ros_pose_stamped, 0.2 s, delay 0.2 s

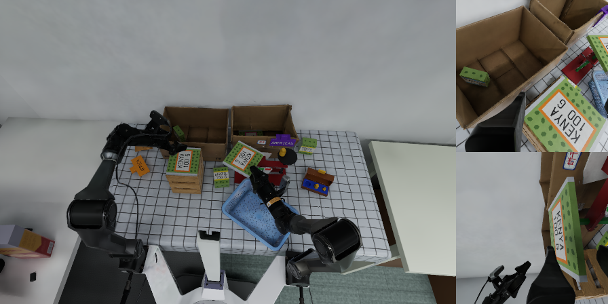R 299 -118 185, 85 51 -8, -7 -4 -100, 51. L 375 183 254, 45 -58 -68, -65 -73 20, 94. Camera -155 -40 1026, 54 3 -84, 7 -100 2
right_pose: {position: {x: 0.2995, y: -0.1181, z: 0.1855}, orientation: {x: -0.639, y: 0.364, z: -0.331, w: 0.591}}
right_gripper: {position: 0.0510}
left_pose: {position: {x: 0.3748, y: 0.1834, z: 0.2542}, orientation: {x: 0.871, y: -0.288, z: 0.330, w: 0.224}}
left_gripper: {position: 0.0941}

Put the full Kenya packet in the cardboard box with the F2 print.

right_pose: {position: {x: 0.2689, y: -0.1353, z: 0.1896}, orientation: {x: -0.636, y: 0.362, z: -0.334, w: 0.595}}
left_pose: {position: {x: 0.3431, y: 0.0941, z: 0.2406}, orientation: {x: 0.879, y: 0.042, z: 0.339, w: 0.333}}
left_gripper: {position: 0.0721}
